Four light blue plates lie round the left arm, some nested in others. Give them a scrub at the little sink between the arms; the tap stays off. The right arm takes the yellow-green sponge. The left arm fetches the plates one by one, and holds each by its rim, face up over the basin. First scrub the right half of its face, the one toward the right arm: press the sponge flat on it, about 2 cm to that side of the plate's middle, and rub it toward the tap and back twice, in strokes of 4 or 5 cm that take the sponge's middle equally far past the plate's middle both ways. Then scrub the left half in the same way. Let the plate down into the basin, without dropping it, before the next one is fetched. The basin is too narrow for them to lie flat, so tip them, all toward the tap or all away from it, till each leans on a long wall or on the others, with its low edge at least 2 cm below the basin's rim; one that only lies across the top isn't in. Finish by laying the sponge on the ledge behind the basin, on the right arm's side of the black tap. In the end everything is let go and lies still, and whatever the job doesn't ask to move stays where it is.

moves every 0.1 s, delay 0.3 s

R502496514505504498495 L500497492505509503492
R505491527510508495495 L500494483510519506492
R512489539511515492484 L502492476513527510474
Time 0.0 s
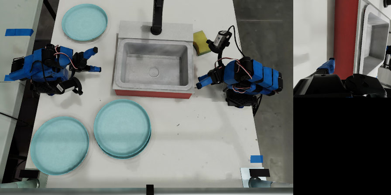C570 R544658321441580512571545554114 L463655331577563509437578498114

R519490545510520490486 L503493472516532513478
R525491549510522490476 L505494468517536514462
R528492550509522490483 L507495466518538513473
R528497549509517489477 L508498467517537512463
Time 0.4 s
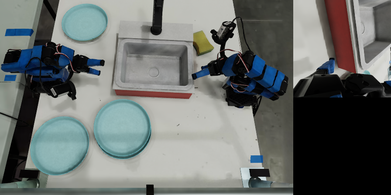C570 R548656333451582530582531548103 L463653324570571498432568526095

R527502547509512489486 L508501468516535511476
R520510540508506490486 L509504472513530507477
R512513536507500491493 L511506475510525504488
R497515526506495495500 L510508482505514502494
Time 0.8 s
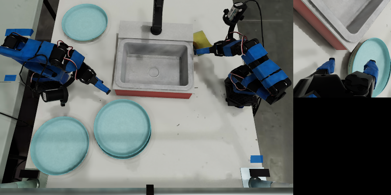C570 R558654353473581552595512529076 L466652312551585486447544573052

R484515519505493499500 L510509489500504499500
R487513507501494499500 L506507494
R495511499498497499500 L502506496500501501500
R498505499 L500503497
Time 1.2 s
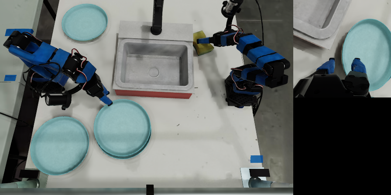C570 R560659368479575563595500531066 L471655304542589483467533588035

R498502499 L500501497
R498501498 L500499497
R498501499 L501499498
R498501498 L501499498
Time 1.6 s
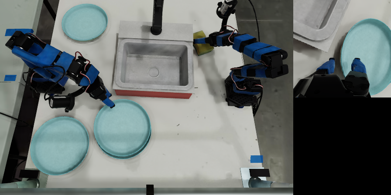C570 R559661369478575563595500532066 L471657303541590483466532588035

R498501498 L500498498
L500499498
hold
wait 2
R500504500 L500504498
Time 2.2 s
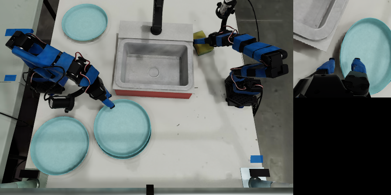C570 R559661368478575562594500533066 L471657302541589483467533588035

R500508500 L500509497500500501500
R501513499 L502511496500501501488
R501516499 L506509495500500500488
R500515499 L505508496500500501486
R500513499 L504508497500500501492
R501509499 L503506498500500500494
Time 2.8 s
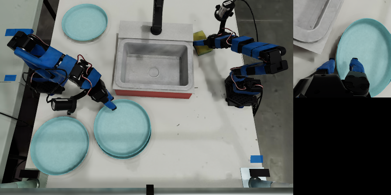C570 R559664369478574563594500533066 L473659301542589481468534589029

R501506499 L501503499
R500503500500500500475 L500501499500499500482
R500501500500500500475 L500501500500499501483
R500500500500500500483 L500501500500500500492
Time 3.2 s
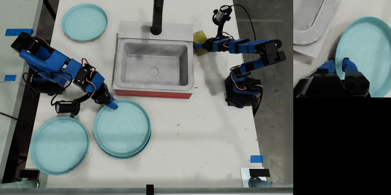C570 R559669368478575562594500533066 L474662300542589481468533589017

hold
hold
hold
hold
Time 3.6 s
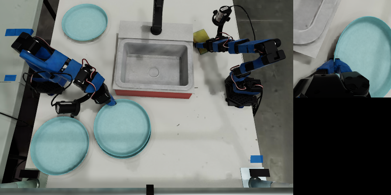C570 R559669368478575562594500534044 L474662299541589481468534589003

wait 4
R503497501 L501495500
R505494501500502499500 L501491499499500499499
R507486503502502499500 L501486499
R508479504503502499500 L500482500
R510471501502506501500 L497477495495494500499
R512466498500509503500 L492475490491489502499
R505457494502506505500 L496473495492489501499
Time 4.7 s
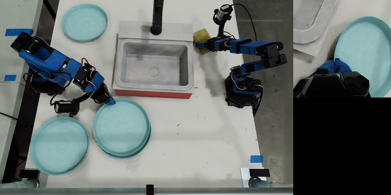C570 R560667368480576561594499533043 L474660300540590482468532589003

R498453490503503506500 L501472502493489499499
R486451483504494506500 L506472510495488497499
R476452477503487506500 L509473516496489496499
R466456471503479506500 L512476523498488495499
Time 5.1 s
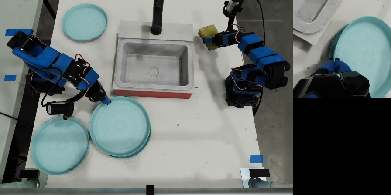C570 R563653363482579559597502526043 L472650298540589479453539579003

R460461467502473505500 L513478526499488496499
R455467463501467504500 L515482531500486497499
R451471460501464502500 L516484533501486497499
R449481459501462499500 L515489535501486499499
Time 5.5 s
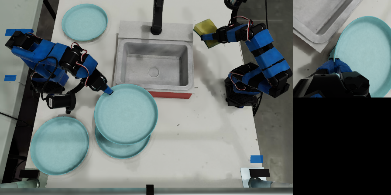C570 R553638354465577554588507546043 L475642304546587483444544570003

R449486460503463498500 L515492536501485500499
R452493464504468498500 L514494535501486499499
R455497467505472498500 L514496534501487499499
R462500475505479500500 L512497531501489499499
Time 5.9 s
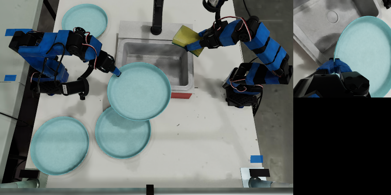C570 R530627336440575528550507586043 L483637320551586495430545556003

R469500480505484502500 L511498529501490499499
R484502490503492501500 L508499523501492499499
R495504497501497499500 L506499519501494499499
R499502500 L504498510500497499499
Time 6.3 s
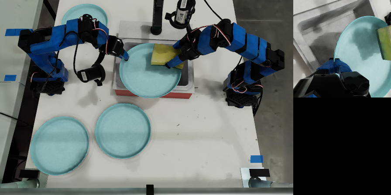C570 R516628327437576514523502597043 L488637331552585504423545546002

L501497504
L500497501
L500498500
L500497501
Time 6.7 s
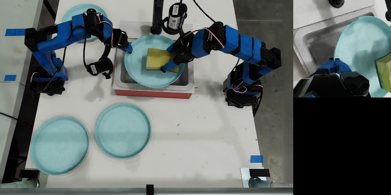C570 R513629325436576511518500598043 L490637336552585508421545541002

L499498501
hold
hold
hold
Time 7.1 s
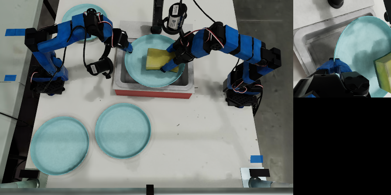C570 R513629325436576512518500598043 L490637337553585508421545541002

R500508500501499501500
R500515500502498503500
R503524500501499499500
R503523500500500498500
R503520500
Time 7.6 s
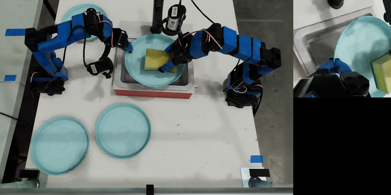C570 R512631325436576512517499599043 L490637337553585508421545541002

R503516500
R504511514500506499500
R506506528500512498500
R507505536500515498500 L501498499
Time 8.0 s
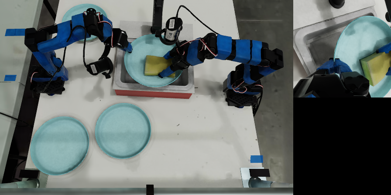C570 R512638325435575512516499599043 L490637337552585508420545541002

R506504538499516498500 L501499498
R502504509499504498500 L501499498
R500505479499492497500 L501499498
R500504479499492498500 L501499499
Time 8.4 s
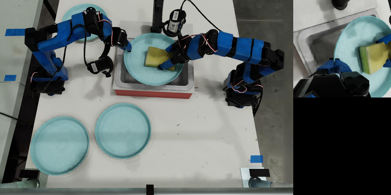C570 R513639334435573521529498596043 L489637338551586509419544539003

R501503476500490498500 L501499502
R501504471500488498500 L500499502
R502504493499498498500 L500499502
R505504523499510498500
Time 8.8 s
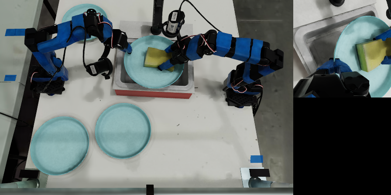C570 R513639331434573518524498597043 L490637336551586507420544541003

R505504522500510498500
R504504524499510498500 L501499498
R504503531499513498500 L501500497
R502504509499504498500 L501500498
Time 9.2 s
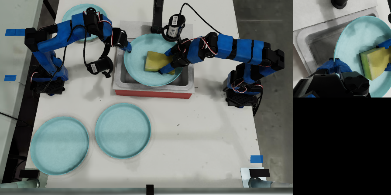C570 R513639330434573516522498597043 L489637338551586509419544540003

R500505479499492498500
R500504479499492498500
R501504477500490498500
R501504471500488498500 L499499502
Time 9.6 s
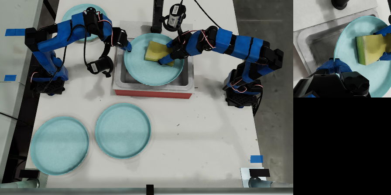C570 R513639334435573520528498596043 L490637336551586508420544541003

R494499479499491498500 L500499502
R488494493499497497500 L500500502
R479497501
R474503502
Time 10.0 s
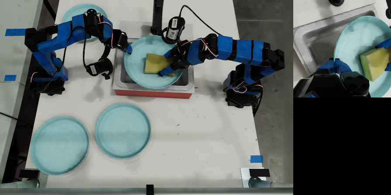C570 R512639325433573512515498599043 L490637336551586507420544542003

R484509502
R495514501
R501509514500505499500
R504507528500510497500
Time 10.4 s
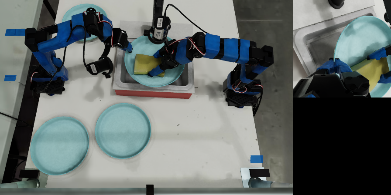C570 R503638326433574511514498599043 L490637337552585508420545541003

R505507537499514497500
R505507540499515497500
R504507510499504496500
R501507481499493497500
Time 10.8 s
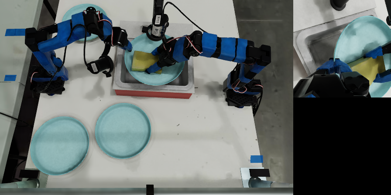C570 R503638332433572517523498597043 L490637338552585509420544540003

R500506480499493498500
R501506475499492497500
R501506470499489497500 L499499503
R503506492499497497500 L499500502
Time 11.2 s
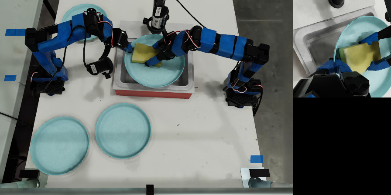C570 R503639333433573517523498597043 L490637336552585507421544542003

R505506520499508497500 L500500502
R505506522499508497500
R505505526499510497500
R505505532499512497500 L500500497
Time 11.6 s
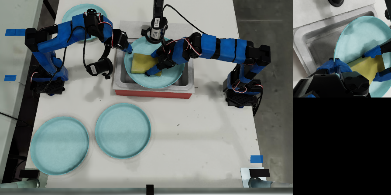C570 R503639329433573514518498598043 L490637337551586508420544540003

R503505510499504498500 L500500498
R500505481499493498500 L500500498
R501505479499493497500
R501505475499491497500
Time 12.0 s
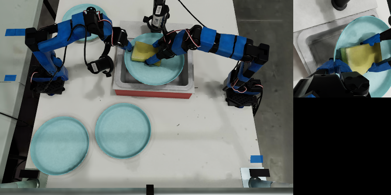C570 R503639337434572521529498596043 L490637338551586509419544540003

R501505470499489498500 L500499502
R501504477499492498500
R503492493500498499500
R505479504500502500500
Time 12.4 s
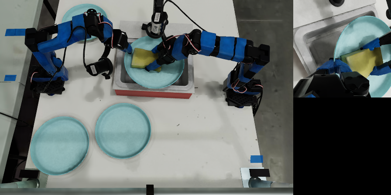C570 R503639328433573513517498599043 L490637336551586507420544542003

R509470504
R511467503
R507480502 L500502499
R503490502 L500502499
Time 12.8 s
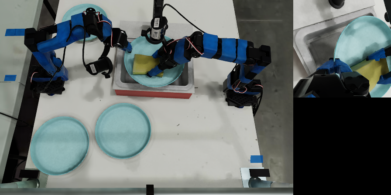C570 R504635325435575511514498599043 L490636337552585508421545541003

R502498502
R502497502
R502497503
R502498503
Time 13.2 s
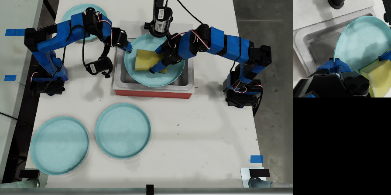C570 R505631325434575511514498599043 L490636337552585508421545541003

R501497502
R501498501
hold
hold
hold
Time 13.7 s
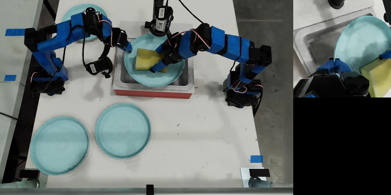C570 R506630326434575511515498599043 L490636337552585508421545541003

hold
R506500500499501499500 L499503495495494502498
R513500499498502498500 L498506489490489504498
R520497499498502497500 L497508486486483506498
R524496499499502497500 L496509484484479508498
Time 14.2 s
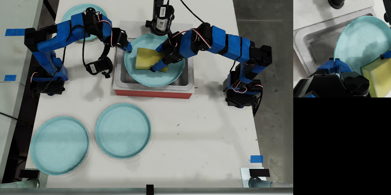C570 R506629326434574512515498599043 L490637337552585508419546536003

R527493499 L497510484484477508498
R529494498499502499500 L497511483485475508498
R530494498499503499500 L498512484486475508498
R530494498499503500500 L499512486488476507498
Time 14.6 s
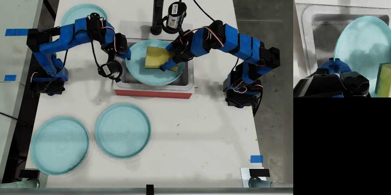C570 R514627325436576512517498599043 L489640332543590503410543505003

R528494498500503501500 L499512490490479506499
R526495499500503502500 L499512493492482505498
R521498499500503501500 L500513496496490503498
R517498499500503501500 L499514498
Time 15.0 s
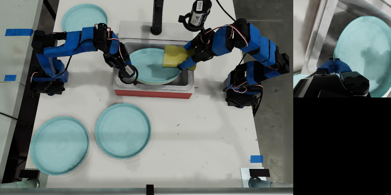C570 R528624324437576514520499598043 L488646325533595499413530460003

R509500500 L499511499
R503501500 L499508499
R501502500 L500504499
L500502499
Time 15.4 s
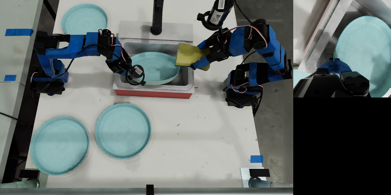C570 R534623324435575516522499597043 L488650325530595499416526452003

L499501499500500500514
L499501499500500499511
L499501499500500500508
L499501499
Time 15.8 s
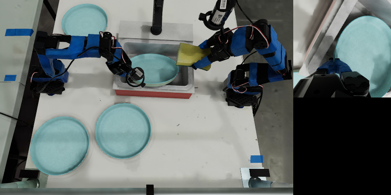C570 R534623324435575516523499597043 L488652325529596499416525452003

L499501499
L498502499
hold
hold
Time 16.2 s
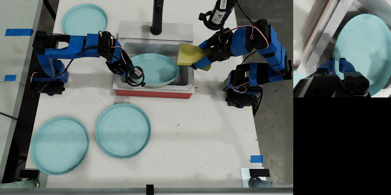C570 R535623324436575516523499597043 L489650325533595499417528452012

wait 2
L497497500
L495493500
L493487500
L492482500
L487484497502507502500
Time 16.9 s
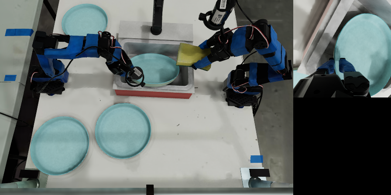C570 R535623324436575516523499597043 L488650324532595499417527452012

L483487493504515503500
L478492488505523504508
L475494486505527504508
L470499484506531505512
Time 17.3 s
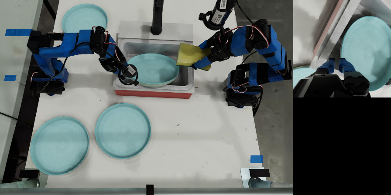C570 R535623324436575516523499597043 L483645323528596498413525457012

L468502483506534505508
L466505481506537503511
L466506480505540501507
L465509479505542499507
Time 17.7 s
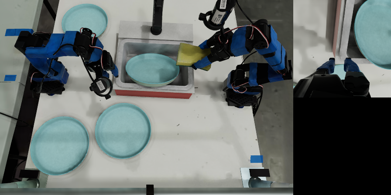C570 R535623324436575516523499597043 L473643317522598496402522498023

L465511479504543498500
L466513480502543495500
L467514481501544494500
L469515482499543492500
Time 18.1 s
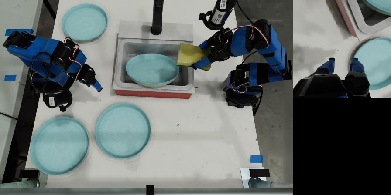C570 R535623324436575516523499597043 L458646309516599493418517555033

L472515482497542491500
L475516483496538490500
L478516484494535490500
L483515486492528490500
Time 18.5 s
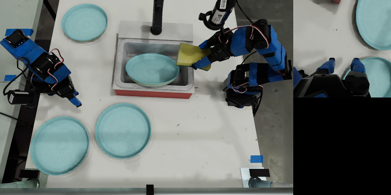C570 R535623324436575516523499597043 L443653300518597482475522594034

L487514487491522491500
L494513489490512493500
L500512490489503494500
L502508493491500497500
